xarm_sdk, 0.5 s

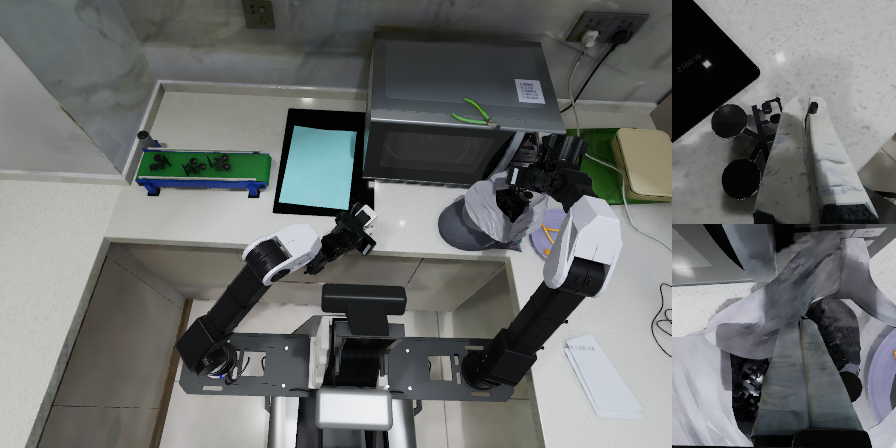R 455 -424 201, 64 -9 -76, -14 -99 0, 4. L 360 -50 50, 60 -61 -52, -72 -70 0, 4. Camera -105 49 970, 46 0 -89, 3 -100 2
right.set_servo_cartesian([455.2, -424.0, 200.7, 180.0, -40.4, -7.8])
right.set_gripper_position(30)
left.set_servo_cartesian([359.6, -50.1, 49.9, -179.9, -59.0, -46.0])
left.set_gripper_position(32)

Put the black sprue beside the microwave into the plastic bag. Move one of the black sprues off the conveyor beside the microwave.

right.set_servo_cartesian([455.0, -425.4, 179.6, 180.0, -39.8, -7.8])
right.set_gripper_position(0)
left.set_servo_cartesian([352.8, -62.4, 40.2, -180.5, -59.3, -45.8])
left.set_gripper_position(0)
